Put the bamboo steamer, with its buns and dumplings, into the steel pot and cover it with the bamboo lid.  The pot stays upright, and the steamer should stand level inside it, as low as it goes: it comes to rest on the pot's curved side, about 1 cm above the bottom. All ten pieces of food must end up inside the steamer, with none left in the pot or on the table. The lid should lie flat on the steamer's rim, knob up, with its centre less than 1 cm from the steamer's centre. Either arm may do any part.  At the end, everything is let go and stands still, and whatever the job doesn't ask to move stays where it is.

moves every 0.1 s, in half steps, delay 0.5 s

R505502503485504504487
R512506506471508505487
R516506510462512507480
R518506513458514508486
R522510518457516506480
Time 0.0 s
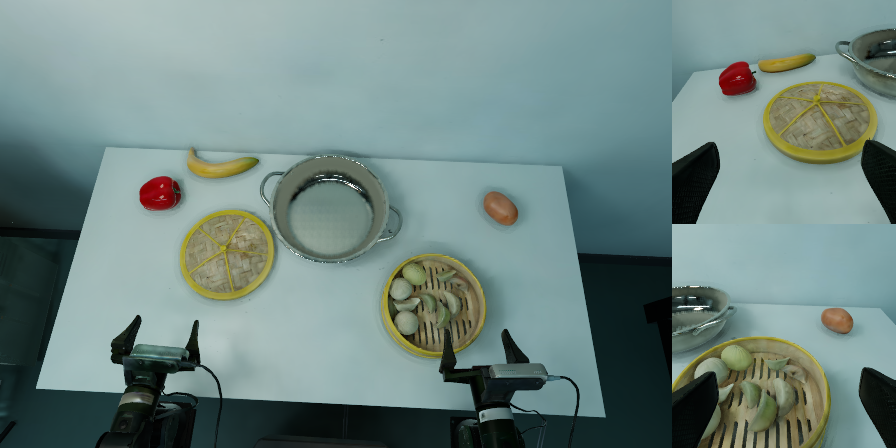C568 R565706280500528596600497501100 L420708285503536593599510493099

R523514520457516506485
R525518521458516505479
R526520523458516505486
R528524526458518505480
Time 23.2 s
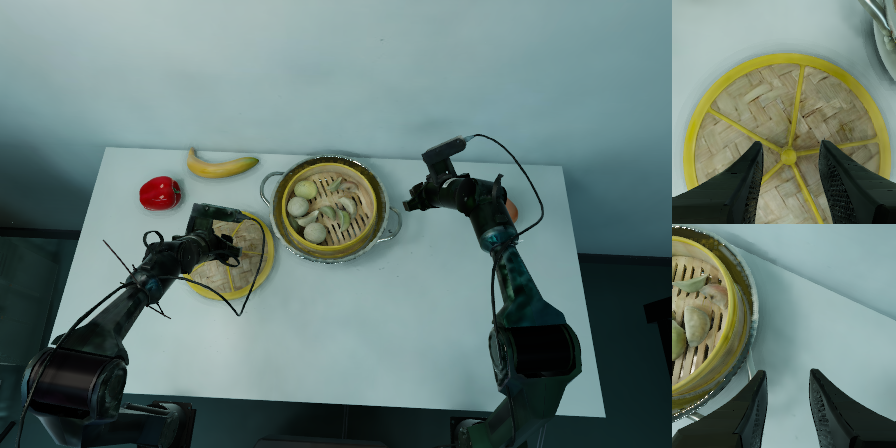C568 R545707354476585547590501544030 L436727333510588546598498483035

L498508491498502501488
L498508491498502501494
L498508491
L498508491
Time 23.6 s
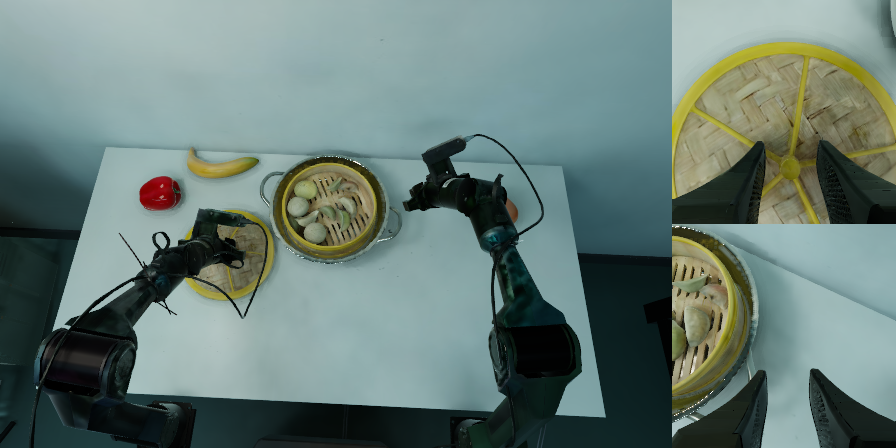C568 R545707354476585547590501544030 L437734333510588546598498482034

L498506494
L499504496498500501476
L499502496498500501476
L501504494497500500487
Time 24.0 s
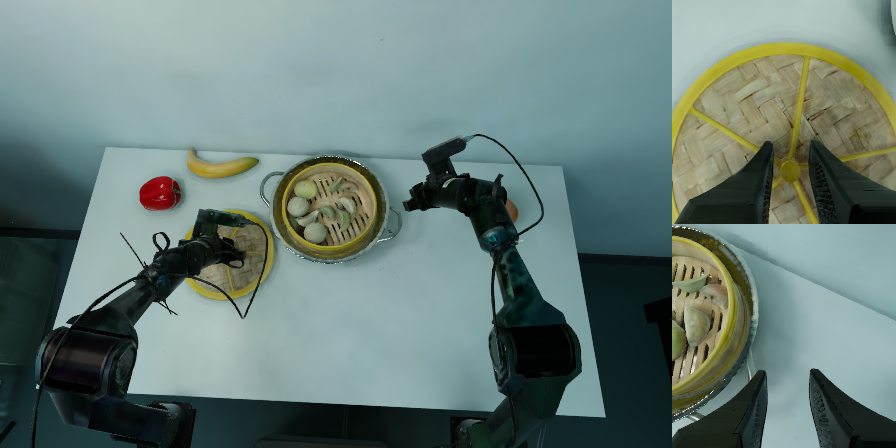C568 R545707354476585547590501544030 L437734333510588546598498482023

L499504496497500500487
L499504496497500500487
L498498494
L498492494
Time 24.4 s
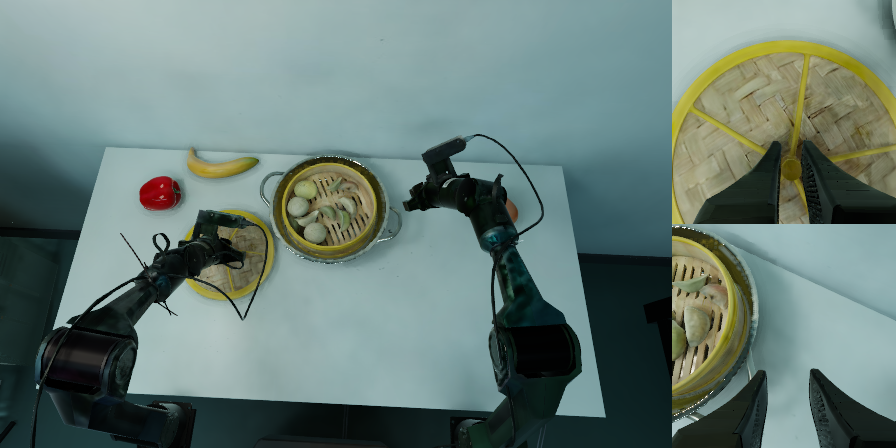C568 R545707354476585547590501544030 L436734333510588547598499482013

L497474492
L495456494
L493428498
L489406506504496499490
L487388513508496501490
L487382513510494500490
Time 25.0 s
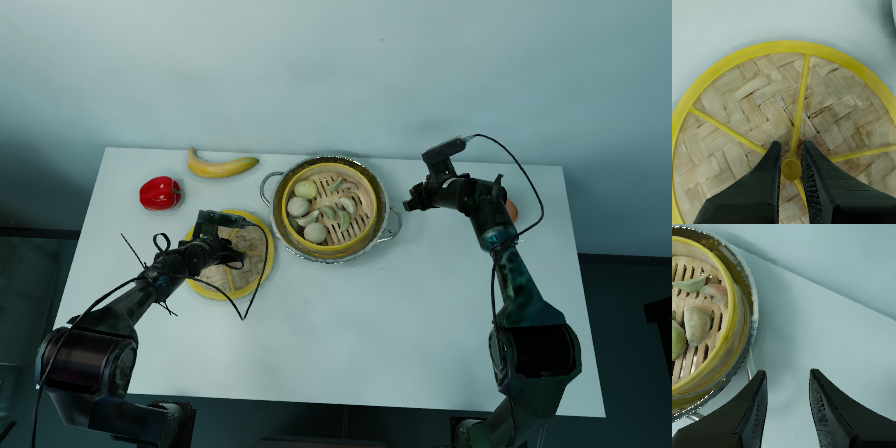C568 R545707354476585547590501544030 L436734332510588546598498482013

L486396511508496501490
L487410510507496499490
L490436510507498499490
L493456511507498499490
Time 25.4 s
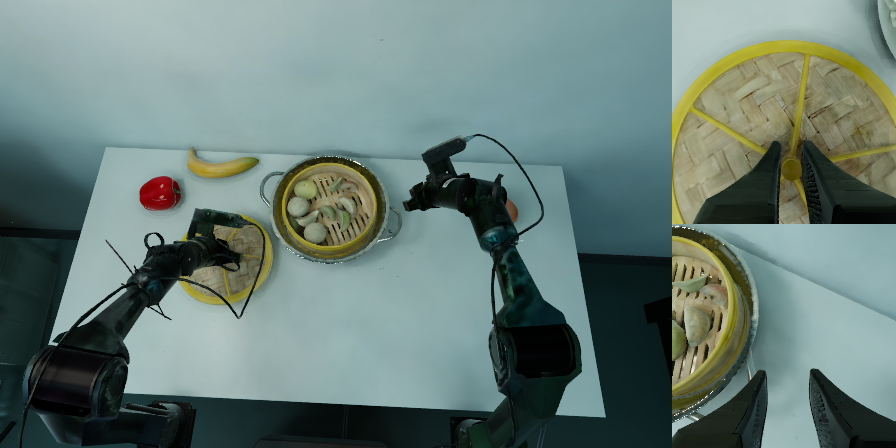C568 R545707354476585547590501544030 L436727329510590542598498482013

L494468512510498500490
L496470514510498500490
L497470515510498500490
L497472515510498500490
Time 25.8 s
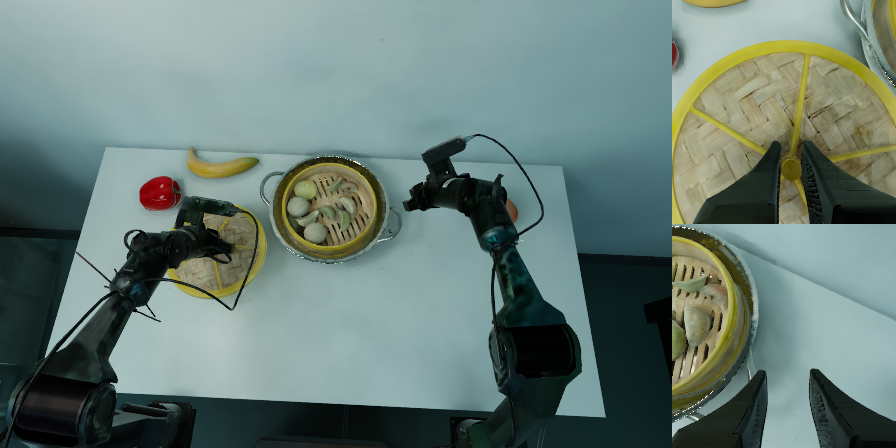C568 R545707354476585547590501544030 L435714329509590542599498483013

L497476512508498501490
L497484510
L498492507
L500496503
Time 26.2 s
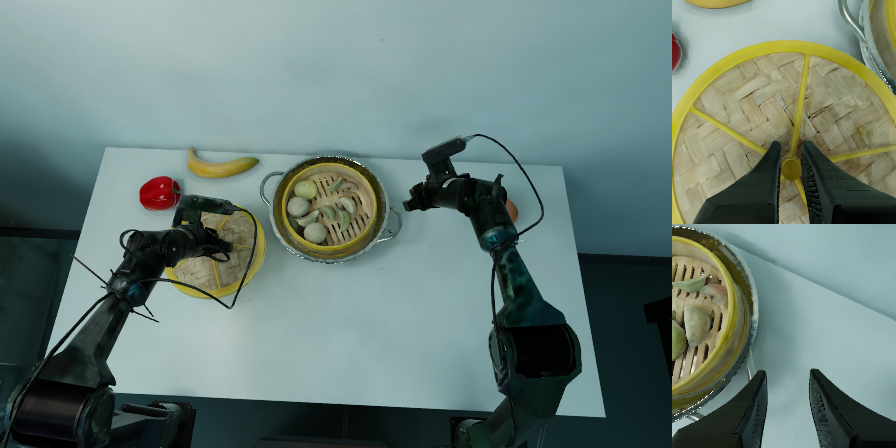C568 R545707354476585547590501544030 L435712329509590542599498484013

hold
hold
hold
hold
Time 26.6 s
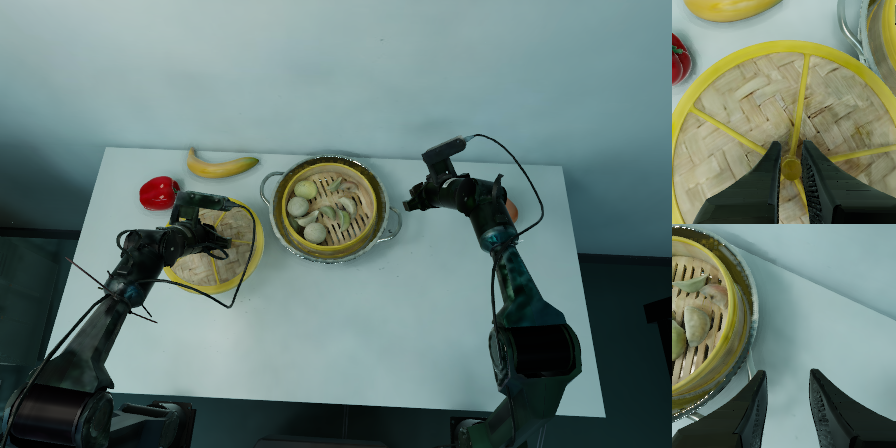C568 R545707354476585547590501544030 L434710330508589545599499484013

L505498506502502499490
L518494519502506499490
L537488534502510499490
L561488551499516498490
L586492557497520500490
L607496560496524501490
L623498561496526501490
L634502559494528502490
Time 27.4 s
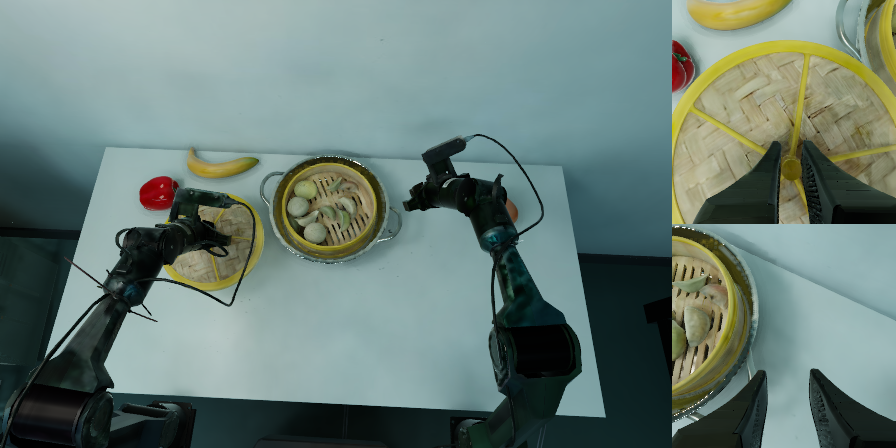C568 R545707354476585547590501544030 L435708333508588547599499484013

L641506552494528502490
L645512541494528502490
L644518526496528501490
L638522516497526502490
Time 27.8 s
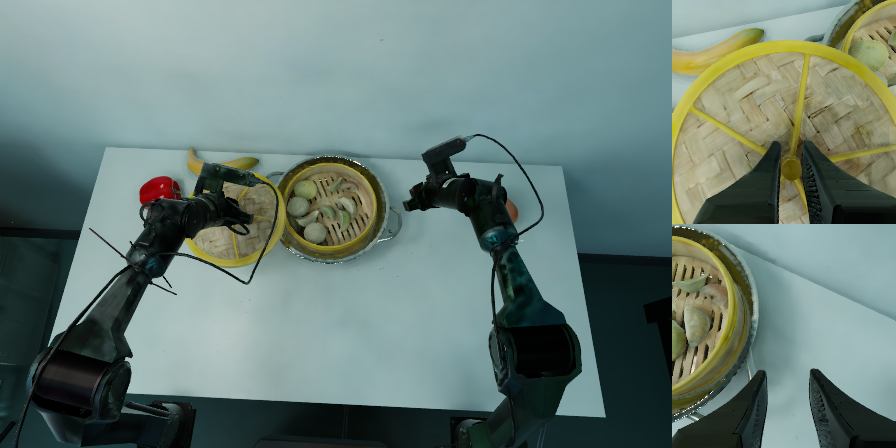C568 R545707354476585547590501544030 L448704344515587548596499473013

L625524506497522502490
L606524498495518504490
L581522492495514504490
L552520492495510504490
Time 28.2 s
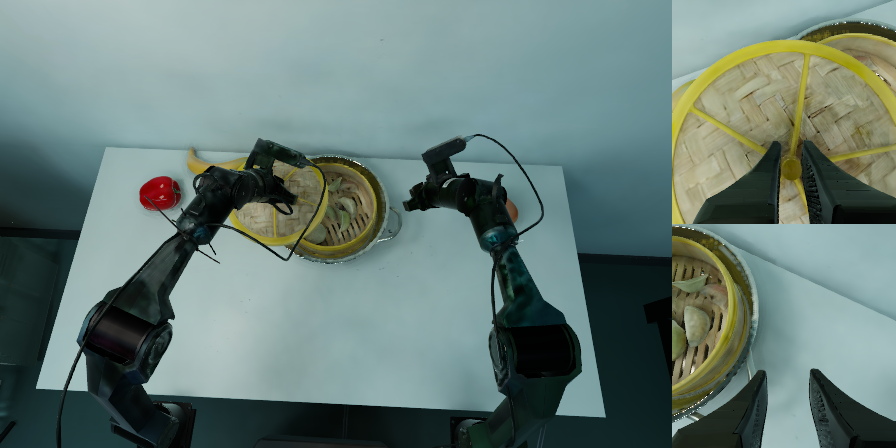C568 R545707354476585547590501544030 L472703355522586545591499459013

L527516492495506504490
L509514493
L504514492
L504512492
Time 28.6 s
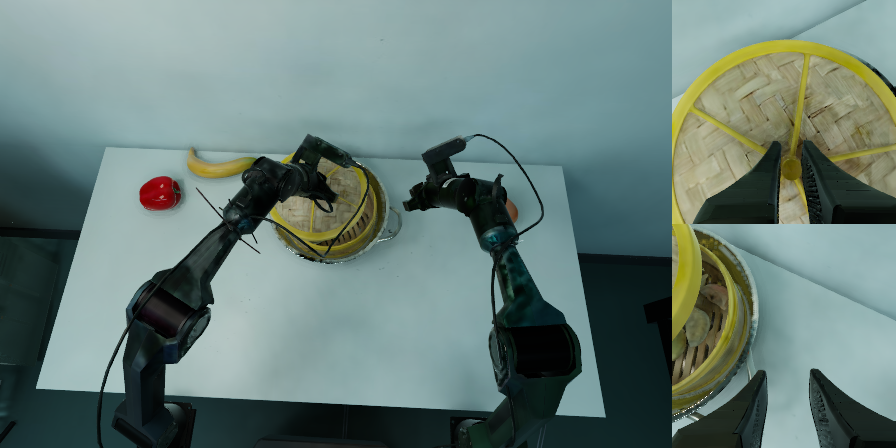C568 R545707354476585547590501544030 L492705357527586543585499448013

L504512492
L505512493
L505512493
L503508495
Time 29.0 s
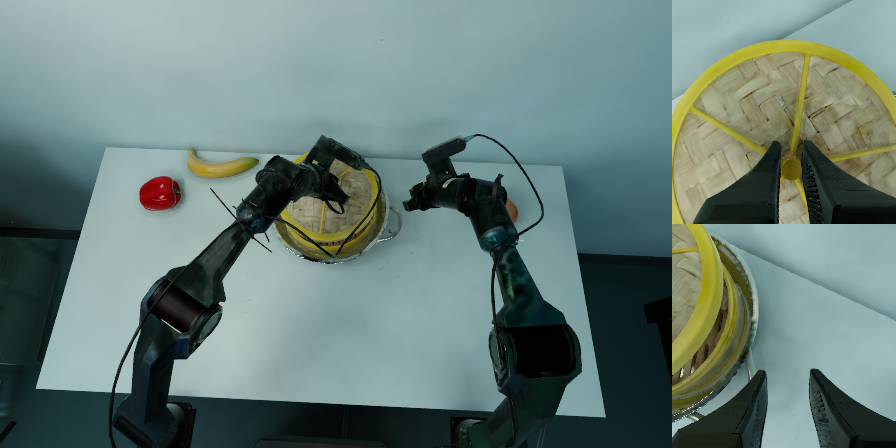C568 R545707354476585547590501544030 L496706357528587542584499446013

L502504496
hold
hold
hold
L500514500
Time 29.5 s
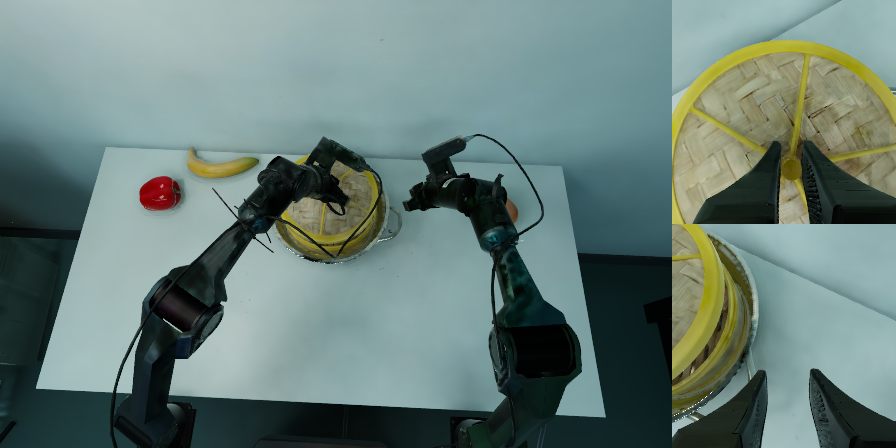C568 R545707354476585547590501544030 L496707357527587540584499445013

L503522500
L503520500
L505520503
L505518503503498500490
L504514505
L504516505
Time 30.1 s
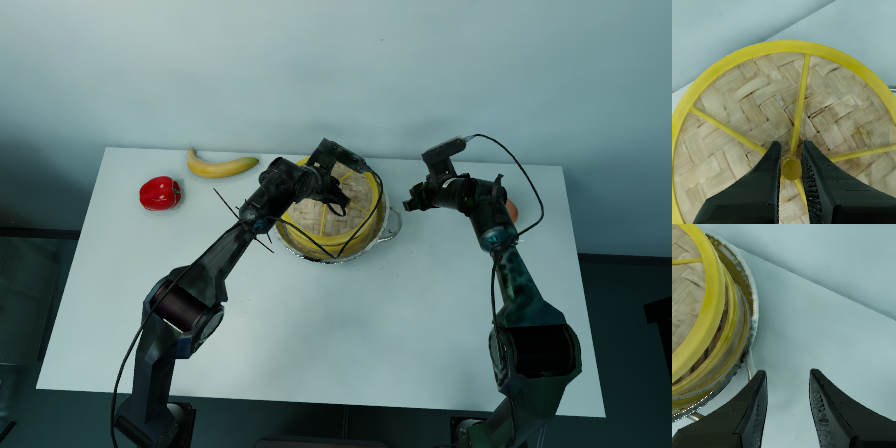C568 R545707354476585547590501544030 L496708356527588540584499445013

L504516505
L504518505
L504518505
L504512505
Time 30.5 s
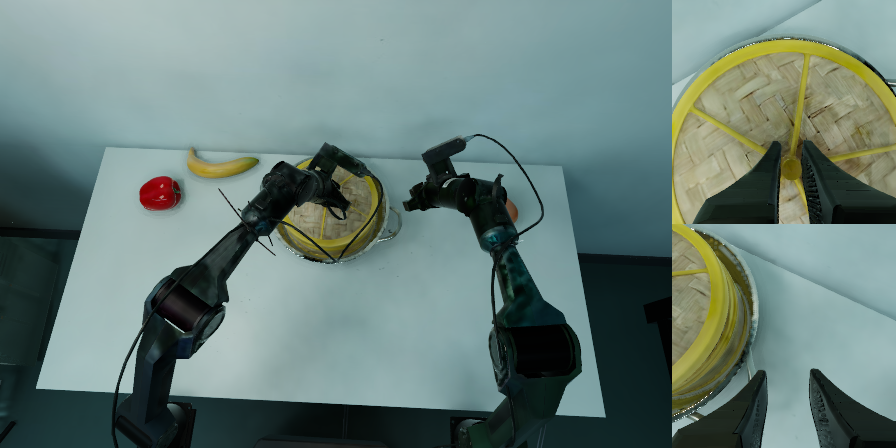C568 R545707354476585547590501544030 L497711356526588539584500445013

L502506506
L501504504
L501504504
L501504504
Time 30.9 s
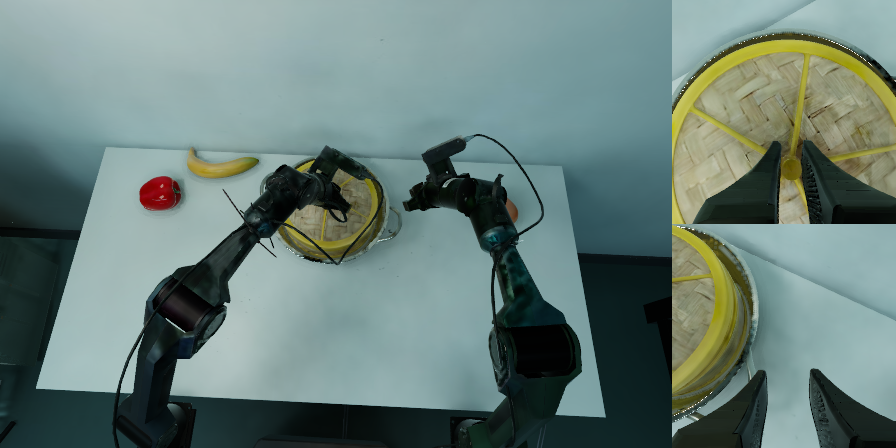C568 R545707354476585547590501544030 L497714356526588539584500445013

L501504504
L500504503
L498504501
hold
L500502500500500500514
L499502498500500500513
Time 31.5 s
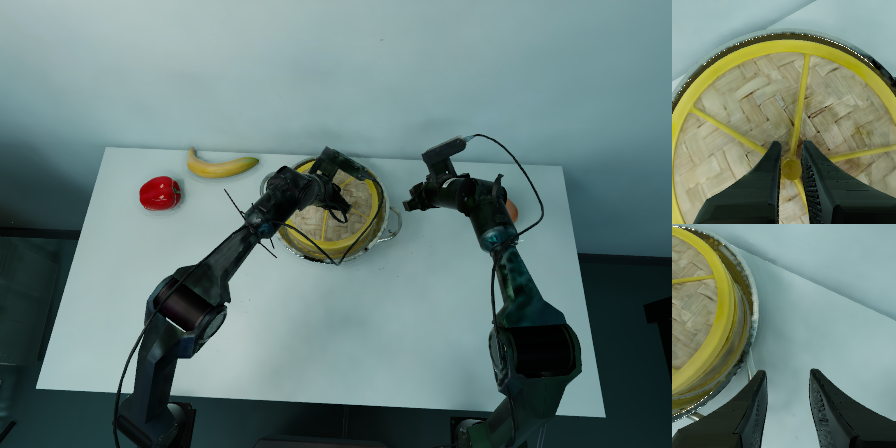C568 R545707354476585547590501544030 L497714356526588540584500446013

L500500500500500500510
L499500498
L500500500
hold
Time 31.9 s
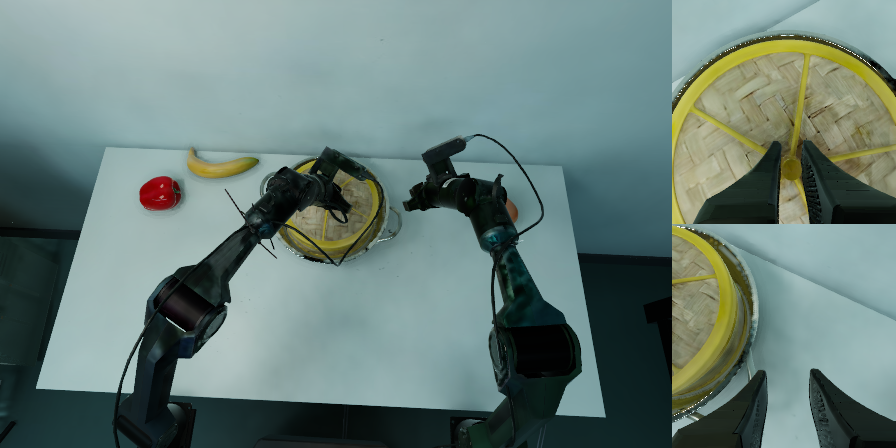C568 R545707354476585547590501544030 L497715356526587541584500446015

L499480498500500500509
L499462498500500500509
L494438492500500500511
L489420483500500500507
L485412478500500500508
L484410477500500500506
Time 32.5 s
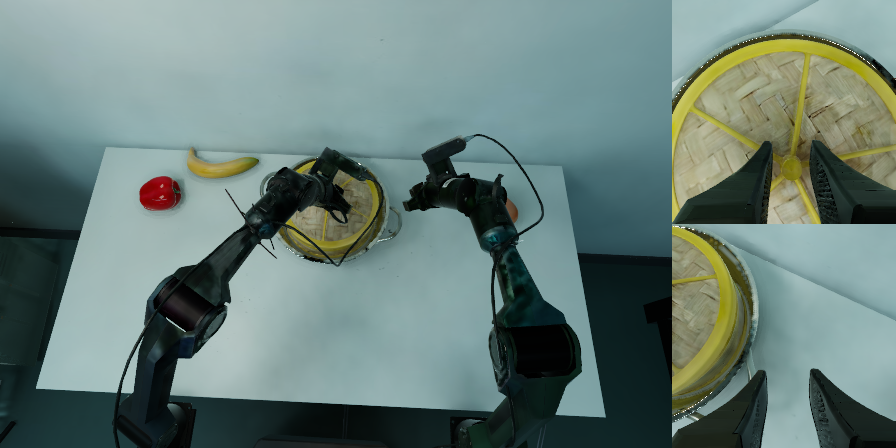C568 R545707354476585547590501544030 L497715356526587541584500446029

L489438483
L493464488
L495484494
L498490497
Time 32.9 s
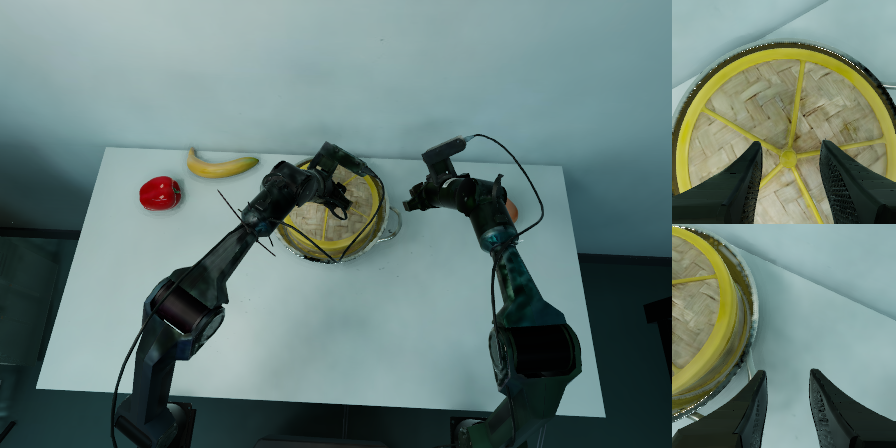C568 R545707354476585547590501544030 L497707355526588540584500445040

L498490497
L498488497
L499490498
L499490498
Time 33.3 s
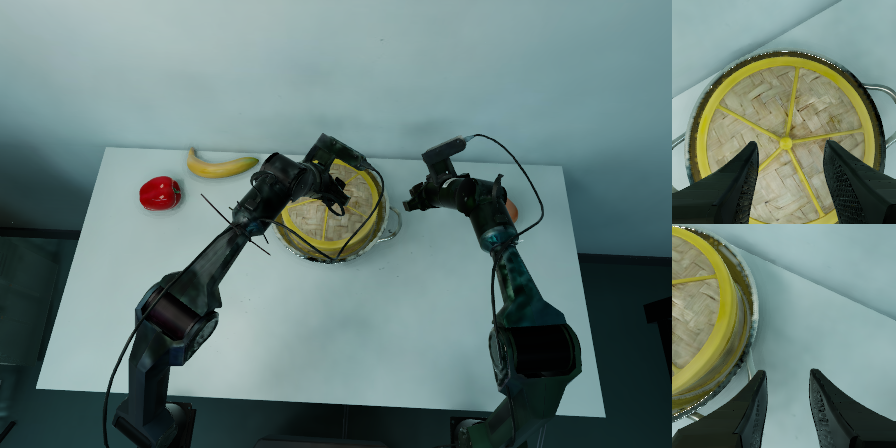C568 R545707354476585547590501544030 L496699353527588540583500445044

L500494500
hold
hold
hold
